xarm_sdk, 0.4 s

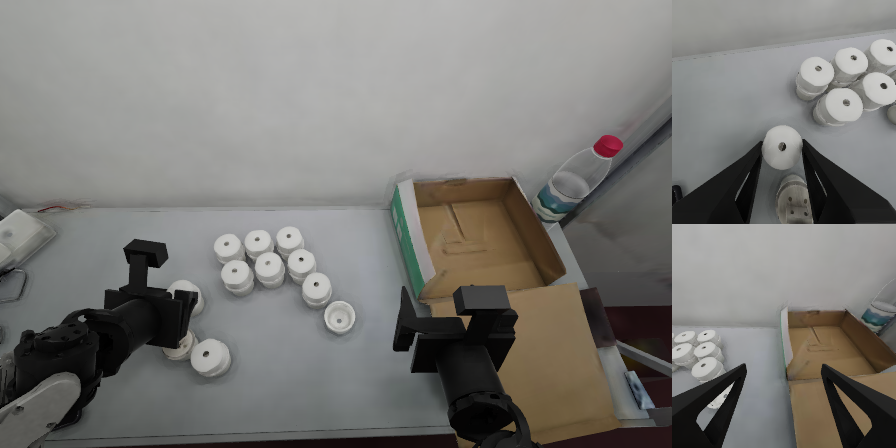R 444 -256 149, 93 -2 -36, -1 -100 2, 89. L 482 127 59, 63 -11 -77, -17 -98 0, 47. Camera 291 -103 565, 54 -4 -84, -3 -100 3
right.set_servo_cartesian([444.4, -256.1, 149.1, 177.1, -68.6, 1.9])
right.set_gripper_position(840)
left.set_servo_cartesian([481.7, 126.7, 58.7, 179.9, -39.7, -9.9])
left.set_gripper_position(439)

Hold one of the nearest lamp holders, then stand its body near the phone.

right.set_servo_cartesian([444.6, -253.3, 150.1, 177.1, -68.6, 1.9])
left.set_servo_cartesian([503.5, 146.8, 63.7, 179.5, -40.1, -22.6])
left.set_gripper_position(18)
